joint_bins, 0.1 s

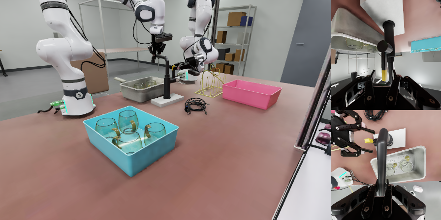R joints 2 -12 70 -125 32 122 65, 72 17 288, -24 16 -96, -15 -98 -12, 27. L joints -15 8 -27 -147 -98 111 -25, 202 45 224, -41 -89 -22, 91 -42 2, 54. Camera 990 -823 429, -64 65 -40, 71 70 1

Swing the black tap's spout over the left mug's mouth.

128 128 128 128 128 128 128 81 128 128 128 128 128 128 128 158
